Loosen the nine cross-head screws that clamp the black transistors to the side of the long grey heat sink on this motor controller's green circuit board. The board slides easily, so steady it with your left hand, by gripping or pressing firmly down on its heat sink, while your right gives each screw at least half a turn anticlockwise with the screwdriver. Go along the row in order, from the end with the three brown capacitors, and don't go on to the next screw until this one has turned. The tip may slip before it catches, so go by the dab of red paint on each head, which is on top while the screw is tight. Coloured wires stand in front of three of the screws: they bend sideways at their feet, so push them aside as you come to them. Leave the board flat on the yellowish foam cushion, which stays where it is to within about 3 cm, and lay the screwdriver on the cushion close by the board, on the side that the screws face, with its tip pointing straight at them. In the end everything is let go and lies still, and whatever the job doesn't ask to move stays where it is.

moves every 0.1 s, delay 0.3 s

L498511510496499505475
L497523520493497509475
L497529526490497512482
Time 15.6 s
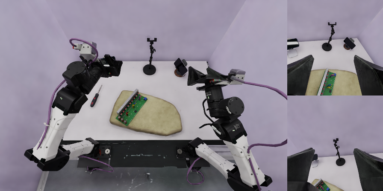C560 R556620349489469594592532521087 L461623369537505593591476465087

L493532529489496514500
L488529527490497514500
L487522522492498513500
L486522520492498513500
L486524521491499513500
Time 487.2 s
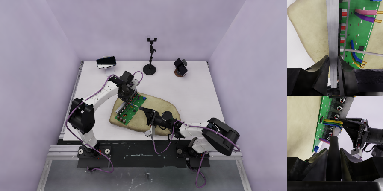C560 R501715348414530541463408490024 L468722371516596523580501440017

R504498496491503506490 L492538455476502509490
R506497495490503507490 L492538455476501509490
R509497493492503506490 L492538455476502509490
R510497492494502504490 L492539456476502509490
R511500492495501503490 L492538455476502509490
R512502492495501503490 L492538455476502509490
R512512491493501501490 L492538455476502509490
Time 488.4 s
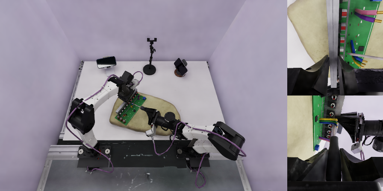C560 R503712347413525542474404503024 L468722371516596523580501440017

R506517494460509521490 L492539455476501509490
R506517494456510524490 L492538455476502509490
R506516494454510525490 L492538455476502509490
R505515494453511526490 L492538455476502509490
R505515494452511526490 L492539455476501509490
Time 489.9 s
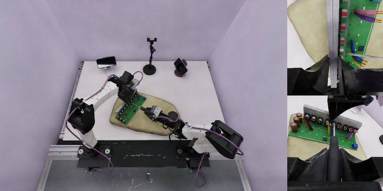C560 R503714347417509555554485583024 L468722371516596523580501440017

R505516494448512530490 L492539455476502509490
R505517494448512529490 L492538455476502509490
R505518493448513529490 L492538455476502509490
R504519496454511524490 L492538456476502509490
R503520498460509520490 L492538455476501509490
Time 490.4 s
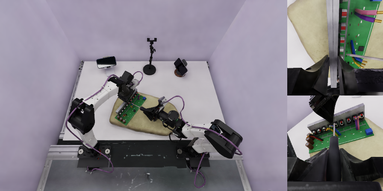C560 R503714346422510562558549565024 L468722371516596523580501440017

R503520498471505513490 L492538455476502509490
R502519499480503507490 L492538455476502509490
R501515500488501502490 L492538455476502509490
R499513500492500500490 L492538455476502509490
R497511500495499500490 L492538455476502509490
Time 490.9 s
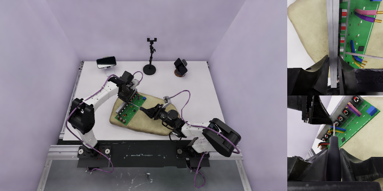C560 R502716346426516566547582533024 L468722371516596523580501440017

R496510500496499500490 L492539455476502509490
R495509500496499499490 L492539455476502509490
R500500500500500500490 L492538455476502509490
R500500500 L492538455476502508490
R501500499 L492538455476502508490
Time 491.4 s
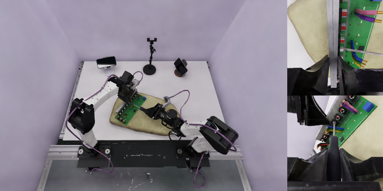C560 R502718347426517565546584529024 L468722371515596523580501441017

L492539455476502508490
R502500498 L493539455476502508490
R502500498 L493539455476502508490
R504498497 L493539456476502508490
R506497495499500499490 L493539456476502508490
R506497495 L493539456476502508490
R507500494500500497490 L493539456476502508490
R507507494500499494490 L493539456476502508490
R509511493504497490490 L493539456476502508490
R510512492508496487490 L493539455476502508490
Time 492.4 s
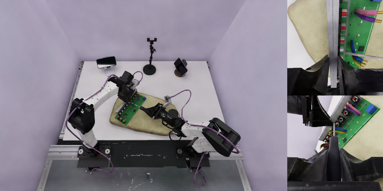C560 R502714347426514566544584531024 L468722371515596523580502441017

R508513491513494484490 L493539455476502508490
R507516490516493481490 L493539455476502508490
R506518490522491477490 L493539456476502508490
R505518490528489473490 L493539456476502508490
R505516491533487471490 L493539456476502508490
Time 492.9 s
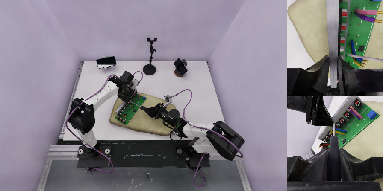C560 R504713347426513566551575543024 L468722371515596523580502441017

R503513490537486470490 L493539456476502508490
R501511487534486473490 L493539456476502508490
R498508485531487476490 L493539456476502508490
R499508486509494491490 L493539456476502508490
R501508490489501505490 L493539456476502508490
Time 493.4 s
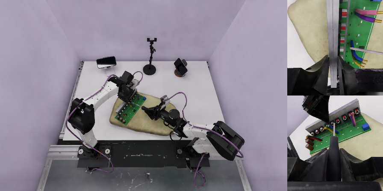C560 R505715347423513562562537570024 L468722371515596523580501441017

R504509493472507516490 L493539455476502508490
R504510493462510522490 L493539455476502508490
R505511494456511526490 L493539455476502508490
R505512493453512527490 L493539456476502508490
R504513495457510525490 L493539456476502508490
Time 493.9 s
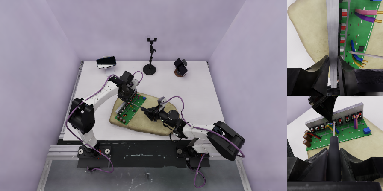C560 R504715346422512562561541568024 L468722371515596523580501441017

R503514498462509521490 L493539456476502508490
R502514499473506514490 L493539456476502508490
R501516500482503507490 L493539456476502508490
R500515500489501502490 L493539456476502508490
R499511500493500500490 L493539455476502508490
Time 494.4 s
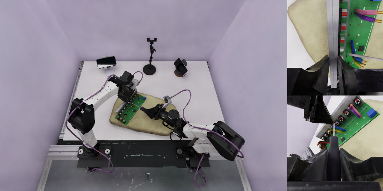C560 R503714346426516565548580535024 L468722371515596523580501441017

R497508500495499500490 L493539455476502508490
R496506500496499500490 L493539456476502508490
R496507500497499500490 L493539456476502508490
R496507499497499500490 L493539456476502508490
R496506499 L493539455476502508490
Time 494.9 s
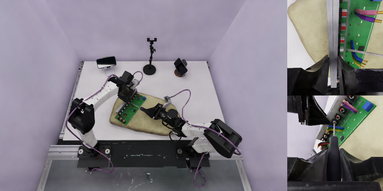C560 R503717347427520566547583528024 L468722371515596523580501441017

R496505500 L493539456476502508490
R496504501 L493539456476502508490
R495504501 L493539456476502508490
R500500500500500500490 L493539455476502508490
L493539455476502508490
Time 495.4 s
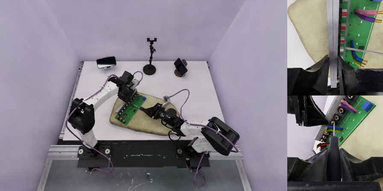C560 R502718347427520566548584527024 L468722371515596523580501441017

R501500499 L493539456476502508490
R501500498 L493539456476502508490
R502500498 L493539456476502508490
R503500497 L493539455476502508490
R504499497 L493539456476502508490
R503500496 L493539456476502508490
R505500494 L493539456476502508490
R508501494500498501490 L493539455476502508490
R508502494 L493539455476502508490
R510503493501498499490 L493539456476502508490
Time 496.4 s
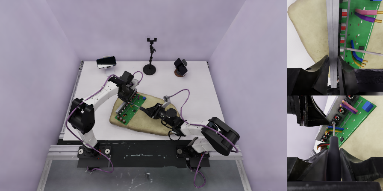C560 R502717347427520566547584527024 L468722371515596523580501441017

R509506490502497497490 L493539456476502508490
R509507487506495493490 L493539456476502508490
R510509486509494489490 L493539455476502508490
R507512485512493486490 L493539456476502508490
R504515484514492484490 L493539456476502508490
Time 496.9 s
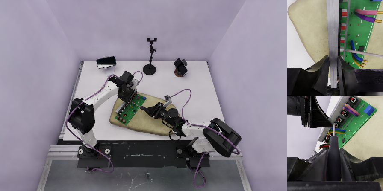C560 R503714347426516566546583531024 L468722371515596523580501441017

R502518485511493484490 L493539456476502508490
R502519486518491480490 L493539455476502508490
R502517487525489476490 L493539455476502508490
R503515488533487472490 L493539456476502508490
R502513488537486470490 L493539456476502508490
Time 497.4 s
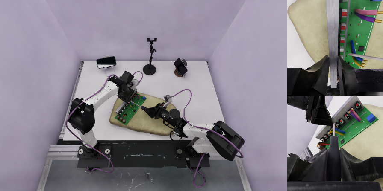C560 R504713346425513564553570548024 L468722371515596523580501441017

R500511486535487473490 L493539456476502508490
R498509485531488476490 L493539455476502508490
R500508487509494491490 L493539455476502508490
R501509489488500505490 L493539456476502508490
R502510490471505516490 L493539456476502508490
